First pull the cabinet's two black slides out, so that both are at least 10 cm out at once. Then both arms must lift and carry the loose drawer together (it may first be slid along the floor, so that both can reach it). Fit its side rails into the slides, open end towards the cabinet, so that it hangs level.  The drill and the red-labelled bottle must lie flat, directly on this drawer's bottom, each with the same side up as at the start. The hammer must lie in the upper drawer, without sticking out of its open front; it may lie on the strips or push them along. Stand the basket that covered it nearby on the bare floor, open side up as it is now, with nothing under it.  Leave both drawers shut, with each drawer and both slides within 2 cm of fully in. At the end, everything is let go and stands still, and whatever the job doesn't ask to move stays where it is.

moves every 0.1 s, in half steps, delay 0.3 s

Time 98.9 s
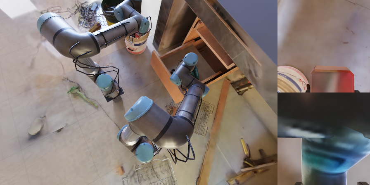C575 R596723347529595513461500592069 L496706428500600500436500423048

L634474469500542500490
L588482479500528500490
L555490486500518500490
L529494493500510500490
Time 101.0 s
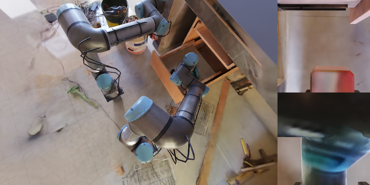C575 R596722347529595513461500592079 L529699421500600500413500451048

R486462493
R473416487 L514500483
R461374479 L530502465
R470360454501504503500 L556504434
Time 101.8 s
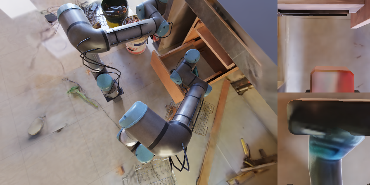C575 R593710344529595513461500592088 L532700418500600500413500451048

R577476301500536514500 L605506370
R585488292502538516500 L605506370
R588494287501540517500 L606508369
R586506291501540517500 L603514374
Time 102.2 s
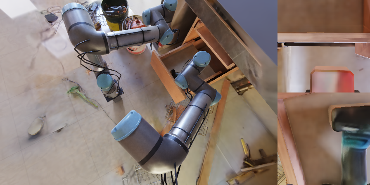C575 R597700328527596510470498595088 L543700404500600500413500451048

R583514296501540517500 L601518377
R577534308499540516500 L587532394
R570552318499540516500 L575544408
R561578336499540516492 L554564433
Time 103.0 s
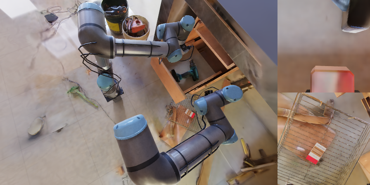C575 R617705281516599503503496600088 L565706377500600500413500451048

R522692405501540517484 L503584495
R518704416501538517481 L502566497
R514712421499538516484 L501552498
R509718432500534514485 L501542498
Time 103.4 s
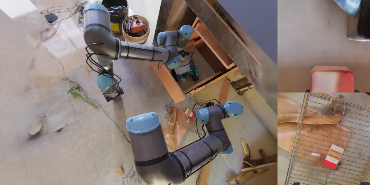C575 R622722266510600502520496598073 L567717375500600500413500451048

R508722441499530512488 L501536498
R504716457502522508493 L501526498
R502708472501516506500 L501518498
R499674483501510503500 L501512498
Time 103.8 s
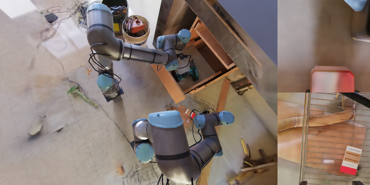C575 R624747256503600501535498594056 L567724375500600500413500451048

R498640492 L501508498
R498594496 L501504498
R497556498
R498530499
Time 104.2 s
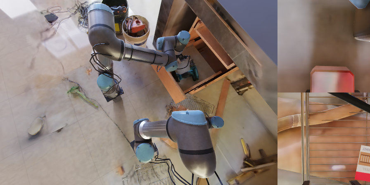C575 R625772252501600501542499591051 L567726374500600500413500451048

R498514499
R501508498
R501504498
hold
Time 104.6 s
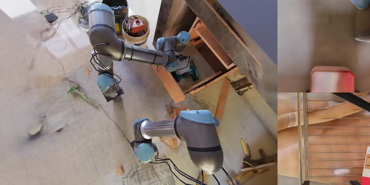C575 R625780252501600501543499590051 L567727374500600500413500451048

hold
hold
hold
hold
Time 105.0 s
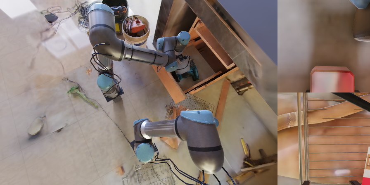C575 R625781252500600501543499590051 L567727374500600500413500451048

R491508489 L500498500501500498518
R479520477 L500498500501500498518
R464540460 L500498500501500498518
R450558448 L498500499500500500518
R454566450 L498500499500500500518
R460570459
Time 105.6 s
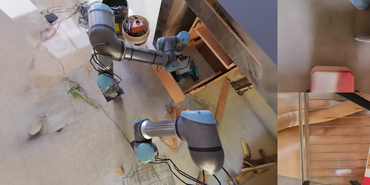C575 R624782251501600501543499590051 L567727374500600500413500451048

R471572471 L498480499
R479574481 L500458500
R486578488 L498412499
R492580494 L498370496502500497500
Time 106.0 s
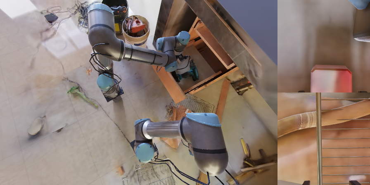C575 R619789245501600501543499590051 L567726374500600501413501451066

R494576498 L488336478506500487484
R496570499 L479314462512500479484
R499550502 L461314436518500466464
R500534500 L447322414524500456464
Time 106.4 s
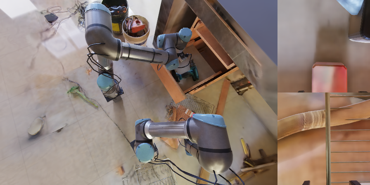C575 R617798243500600501543499590051 L567718374501600501413501451066

R500518500500502500460 L421364388529500449464
R500510500500502500460 L404400367531500446471
R500504500500502500460 L388440351530500443472
L378468340531500442482
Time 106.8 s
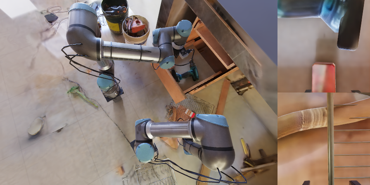C575 R617805243500600501543499590051 L563696367513599508414515451045

R500502500500500500463 L393512354529500445483
R499500502500500500478 L410548371527500448487
R499500502500500500490 L451602408524500453492
R500500500500500500490 L485646440520500458495
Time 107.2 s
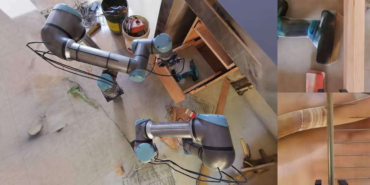C575 R617806243500600501544499590017 L550686349535591521420541455018

R498500499500500500493 L510668463517500463500
R498500499500500500493 L523678479515500469500
R498500499500500500493 L527652492513500477500
R497500501 L528624502508500484500
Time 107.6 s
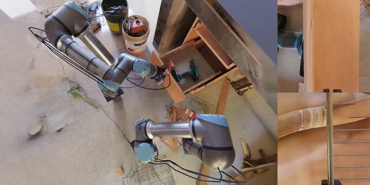C575 R617806243500600501544499590008 L543696336552580530430560461007

R497500501 L528590512507500490500
L531566515503500495500
L523542515
L517526511
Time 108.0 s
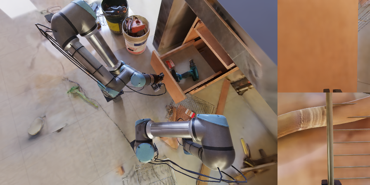C575 R617806243501600501544499590008 L546715334560572534437569464007

L508514506
L505508503
L502504501
hold
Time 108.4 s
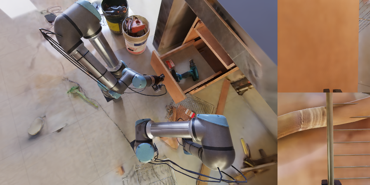C575 R617806243501600501544499590008 L549721336561571535439571465007

hold
hold
hold
hold
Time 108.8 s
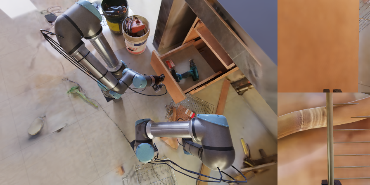C575 R617806243501600501544499590008 L549722336561571535439571465007

hold
L505498503
L510496507
L516494508
L518494509
L519494510
L521494512
L528492516
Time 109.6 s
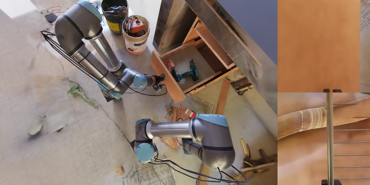C575 R617806243500600501544499590008 L550722337561571535438571465007

L533490519
L546486525
L554482531
L565478536
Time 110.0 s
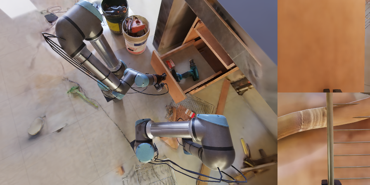C575 R617806243500600501544499590008 L553721338561571535438570465007

L572476540
L575476542
L578476545
L578476545
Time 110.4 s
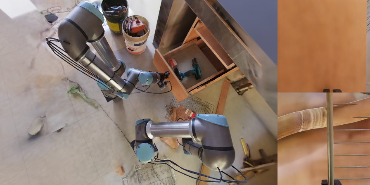C575 R617806243500600501544499590008 L559719342561571535438570465007

L580476546
L577476544
L575476542
L566478539
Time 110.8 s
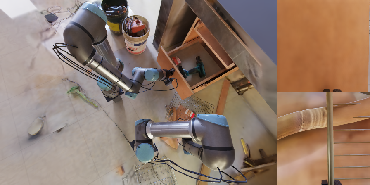C575 R617806243500600501544499590008 L568717347561571535438570465007

L559480534
L548484529
L541486525
L536488522
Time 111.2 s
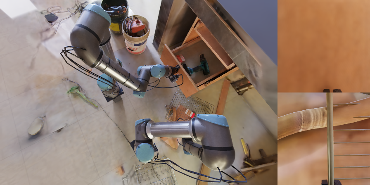C575 R617806243500600501544499590008 L577714352561571535438570465007

L534490520
L533490519
L533490519
L533488519
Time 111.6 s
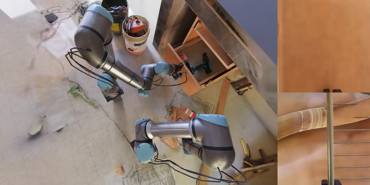C575 R617806243500600501544499590008 L582712355561571535438570465007

L531488518
L531488518
L531490518
L531490518
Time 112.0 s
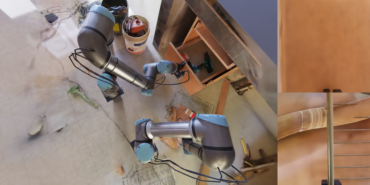C575 R617806243500600501544499590008 L586711357561571535438570465006

L533490519
L533490519
L533488519
L531488518
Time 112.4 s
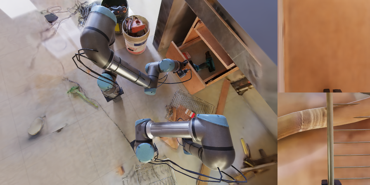C575 R617806243500600501544499590008 L589710359561571535438570465006

L531488518
L531488518
L531490518
L533490519
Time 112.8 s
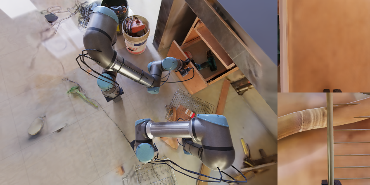C575 R617806243500600501544499590008 L593709361561571535438570465006

L533490519
L533488519
L533490519
L531490518
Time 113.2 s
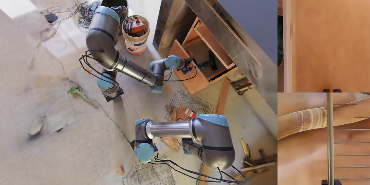C575 R617806243500600501544499590008 L597708363561571535438570465006

L531490518
L531490518
L500500500
hold
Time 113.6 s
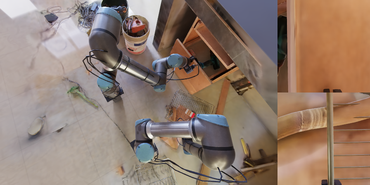C575 R617806243500600501544499590008 L600707365561571535438570465006

L495502497
L493502496
L495500497
L497498498
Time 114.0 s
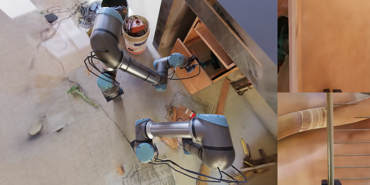C575 R617806243500600501544499590008 L601707366561571535438570465007

hold
hold
hold
hold
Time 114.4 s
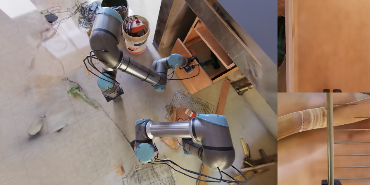C575 R617806243500600501544499590008 L600707365561571535438570465007

hold
L505500503
L510498507
L513498509
L517500511
L519500510
L523498513
L524496514
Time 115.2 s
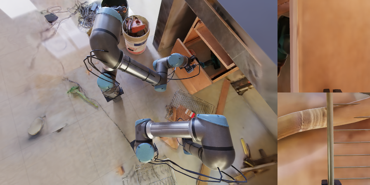C575 R617806243500600501544499590008 L601706366561571535439571465007

L526496515
L526496515
L528496516
L528496516
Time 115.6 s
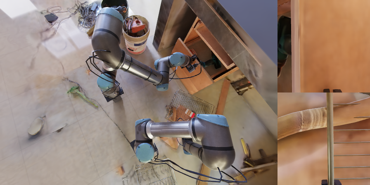C575 R617806243500600501544499590008 L604706367561571535439571465006

L500500500
hold
L486504493
L484504492
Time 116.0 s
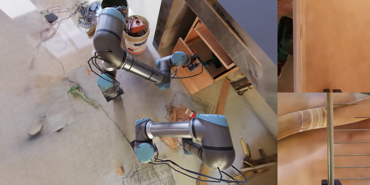C575 R617806243500600501544499590008 L606705368561571535439571465006

L487504491
L492502494
L495502497
hold
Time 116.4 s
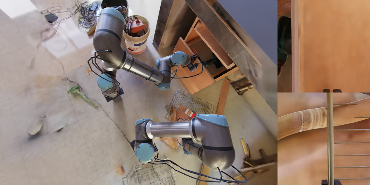C575 R617806243500600501544499590008 L605705368561571535438571465007

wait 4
L505500503
L508498506
L514498507
L518498509
L519500510
L521500512
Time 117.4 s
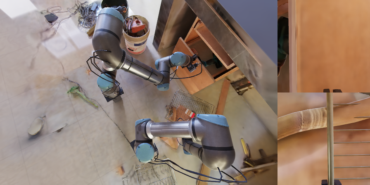C575 R617806243500600501544499590008 L604705367561571535439571465007

L522502514
L525502517
L527502518
L527502518
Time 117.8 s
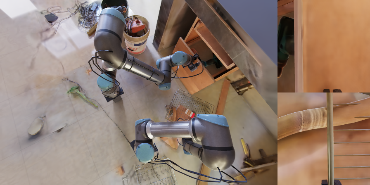C575 R617806243500600501544499590008 L606705368561571535439571465007

L528502516
L528502516
L528502516
L527502518
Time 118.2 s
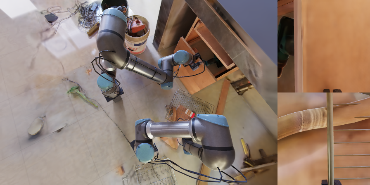C575 R617806243500600501544499590008 L609705370561571535439571465006

L527500518
L525500517
L523502515
L522502514
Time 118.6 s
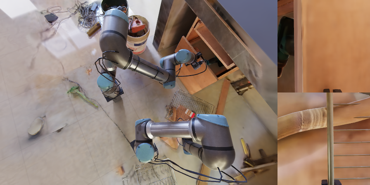C575 R617806243500600501544499590008 L613705372561571535439571465006

L515502510
L500500500
hold
L497500498
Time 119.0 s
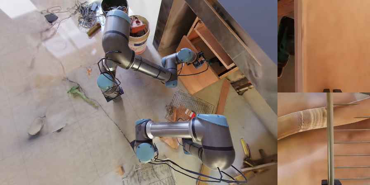C575 R617806243500600501544499590008 L615705373561571535439571465007

L495500497
L497500498
hold
hold
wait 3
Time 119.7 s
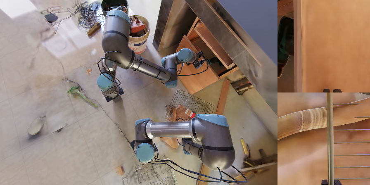C575 R617806243500600501544499590008 L615705373561571535438571465007

L503500502
L505500503
L508498506
L512498508
L513500509
L515502510
L512502508
L500500500
hold
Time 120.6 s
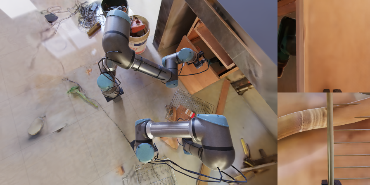C575 R617806243500600501544499590008 L616704373561571535438571465006

L498500499
L497500498
L495500497
L495500497
L497500498
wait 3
